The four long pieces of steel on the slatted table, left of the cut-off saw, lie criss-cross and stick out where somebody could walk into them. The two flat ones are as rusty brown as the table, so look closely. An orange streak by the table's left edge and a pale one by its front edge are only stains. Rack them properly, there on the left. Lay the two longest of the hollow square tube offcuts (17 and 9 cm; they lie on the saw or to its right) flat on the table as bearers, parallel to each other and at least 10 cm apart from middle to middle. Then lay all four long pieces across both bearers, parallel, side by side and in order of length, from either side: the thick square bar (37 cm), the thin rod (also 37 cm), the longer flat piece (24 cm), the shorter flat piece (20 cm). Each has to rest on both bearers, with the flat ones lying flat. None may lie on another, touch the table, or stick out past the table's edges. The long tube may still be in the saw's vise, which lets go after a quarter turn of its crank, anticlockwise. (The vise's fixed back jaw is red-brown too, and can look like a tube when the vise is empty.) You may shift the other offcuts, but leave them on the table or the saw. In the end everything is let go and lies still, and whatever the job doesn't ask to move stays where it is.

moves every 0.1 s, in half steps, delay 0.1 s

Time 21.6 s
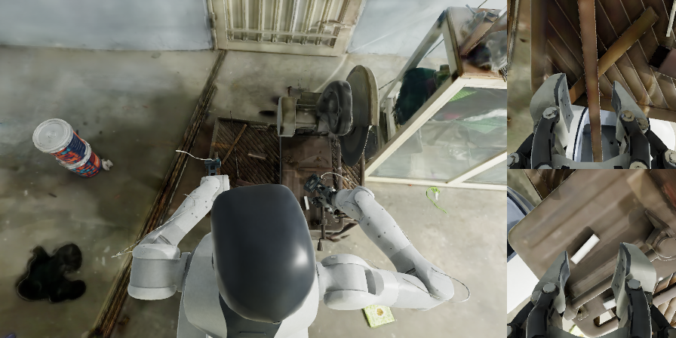C568 R566799345454581537562499579045e630731253 L467826363496595531599501512042e420763282

L499522498
L499520498496498499500
L502516499
L501514502
L501514502
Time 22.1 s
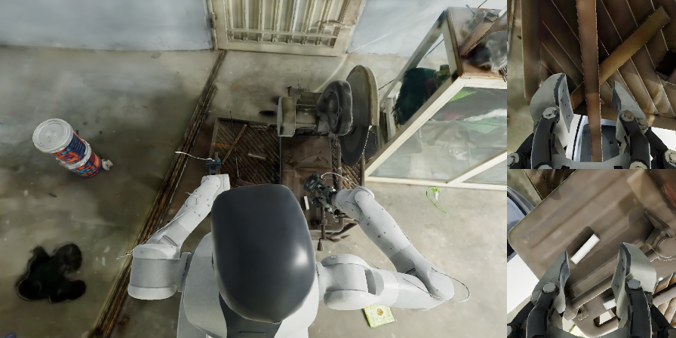C568 R566799345454581537562499579045e630731253 L467831363496596528599501513042e424764281

L501512502
L502508499
Le509504491
Le508504491
L501502496
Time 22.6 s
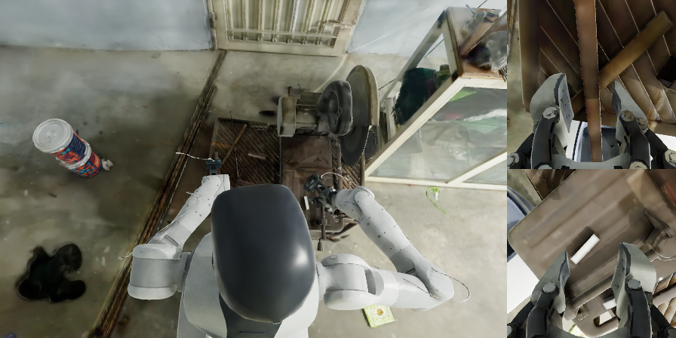C568 R566799345454581537562499579045e630731253 L467832364496596529599501512042e425764281

L499502496
hold
hold
hold
hold
L500500500500500500460
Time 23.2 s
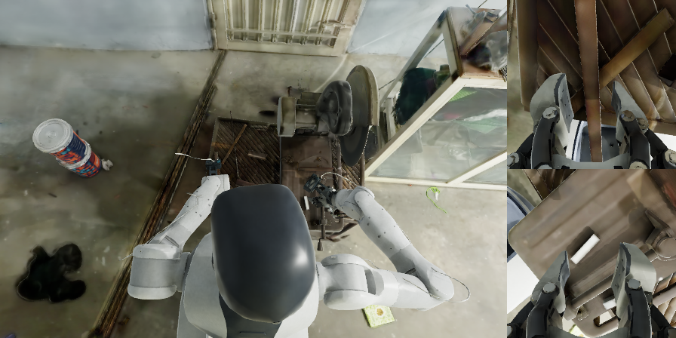C568 R566799345454581537562499579045e630731253 L467832363496596528599500513042e426764280

L500500500500500500460
L500500500500500500473
L500500500500500500486
L500500500500500500486
L500500500500500500486
L500466500
L500432500
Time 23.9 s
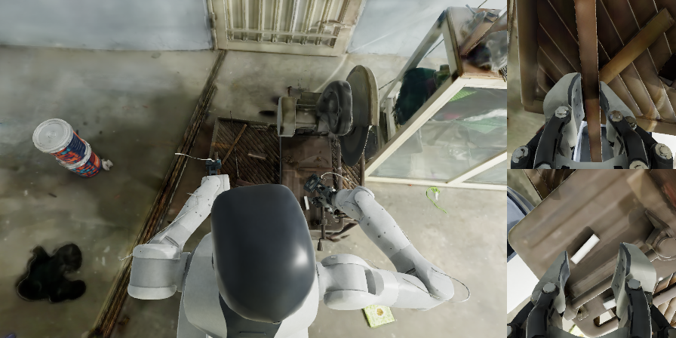C568 R566799345454581537562499579045e630731253 L467832363496596527599501513016e426764281

L532426525506508500490
L560440547508516499490
L586466556506520498490
L595486563506522498490
L599494564504524499490
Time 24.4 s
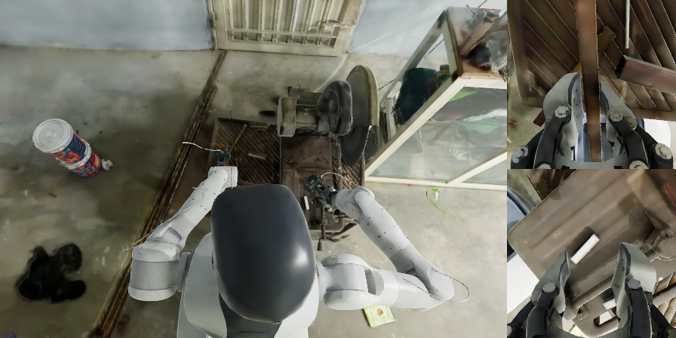C568 R566799345454581537562499579045e630731253 L479820370499595530600500502016e430762290

L597494563504524501490
L597492564506522500490
L599494564504522501490
L597494564504524501490
L595492563504524501490
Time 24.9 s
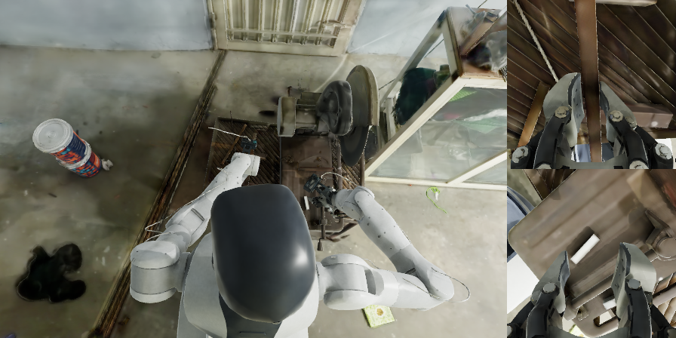C568 R566799345454581537562499579045e630731253 L504820385506595532598500480016e449756304

L568510547504516501490
L545526534503510501490
L516532516e528468522
L503520508e509482514
L495506510
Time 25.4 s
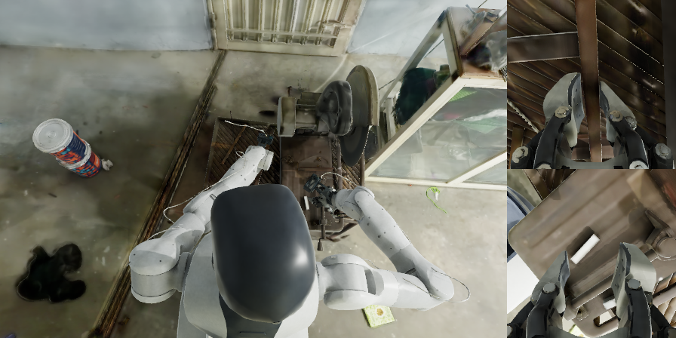C568 R566799345454581537562499579045e630731253 L518826392511594532595500470016e463745313

L498498507
L499496504
L499496504
L499496504
L501496504
L501496504
L499498504
L499498504
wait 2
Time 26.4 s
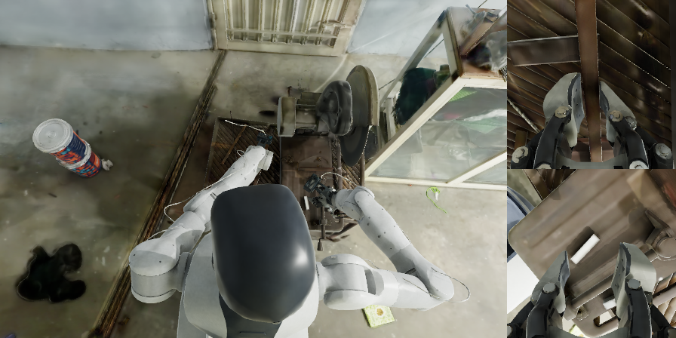C568 R566799345454581537562499579045e630731253 L517826393510594533595501470016e463744314

hold
hold
L502500499499500498514
L502500499499500498508
L500500500500500500505
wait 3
L492474501
L484448503
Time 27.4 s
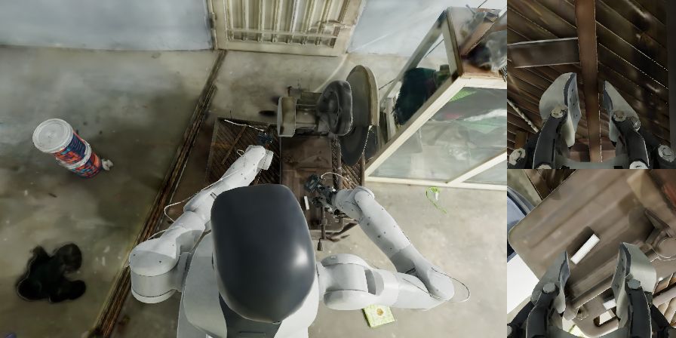C568 R566799345454581537562499579045e630731253 L517825393510594533595500470023e462744314

L446462522504508499500
L413492531504516499500
L387512534502514499500
L391512534502514499500
L399516534502512499500
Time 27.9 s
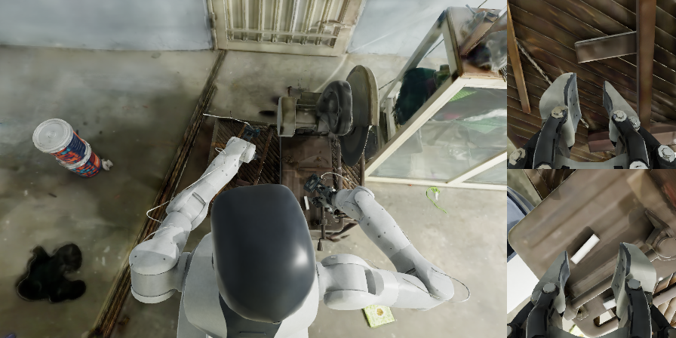C568 R566799345454581537562499579045e630731253 L499820400514593533591501460023e447747315

L403520532502512499500
L409526530500510500500
L410528532500508500500
L448518520
L479506507
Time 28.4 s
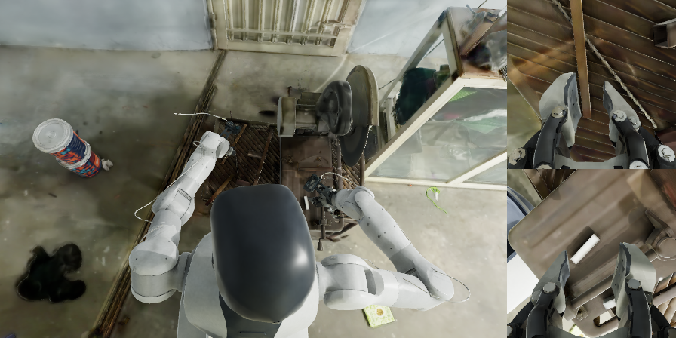C568 R566799345454581537562499579045e630731253 L476826408518593532587500451023e437745317

L503498501
hold
hold
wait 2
L503512503500500500506
L504522505500500500506
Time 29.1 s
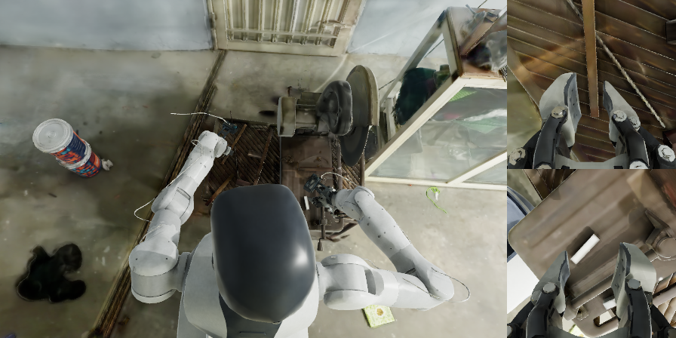C568 R566799345454581537562499579045e630731253 L476826408519593533587500450025e438744318

L503526501
L501522502
L501518502
L501516502
L498516501
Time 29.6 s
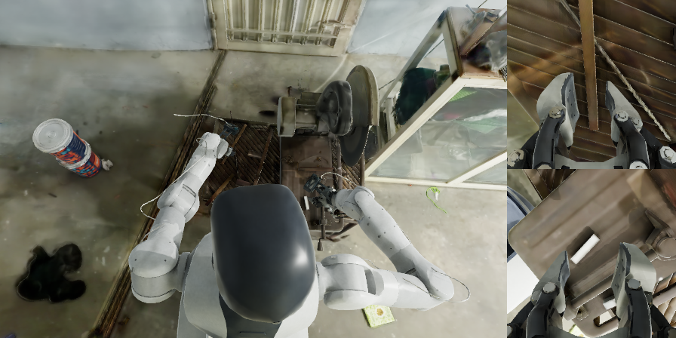C568 R566799345454581537562499579045e630731253 L477832409519593533587500450028e443742320

L497516499
L497512499
L497506499
hold
hold
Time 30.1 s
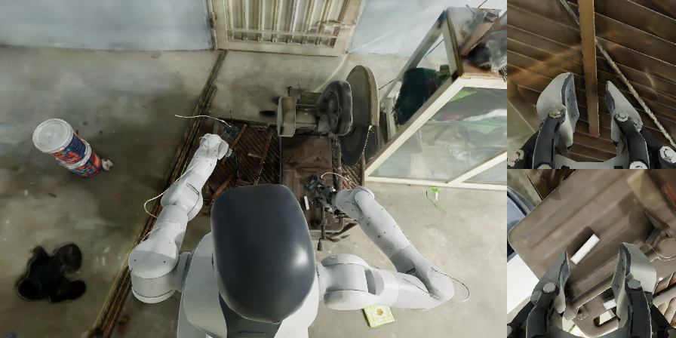C568 R566799345454581537562499579045e630731253 L477834409519593532587500450028e445741321

hold
L500502500500500500472
L500502500500500500472
L500500500500500500484
L500500500500500500490
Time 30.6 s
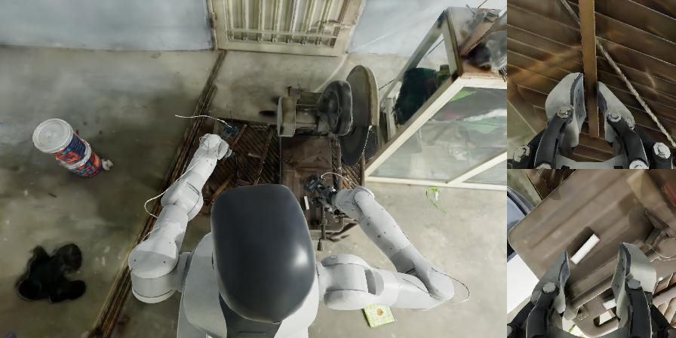C568 R566799345454581537562499579045e630731253 L477834409518593532587500450011e445741321

L500500500500500500490
L500500500500500500490
L501474497
L501448496
L506434498
L508434497
L506460498
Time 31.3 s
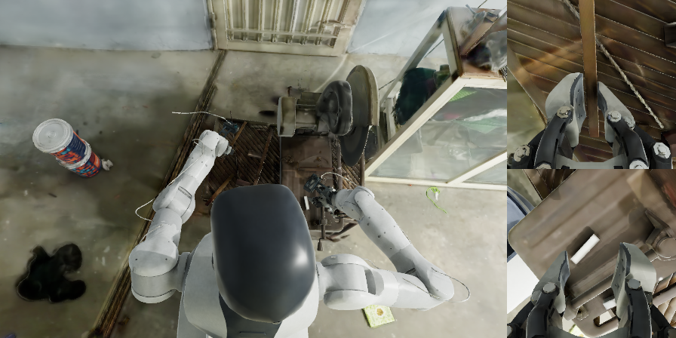C568 R566799345454581537562499579045e630731253 L477824408518593532587501450011e438744318

L503486501
L499502496
L499502498
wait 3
L521502470498492501490
L543502439498486501490
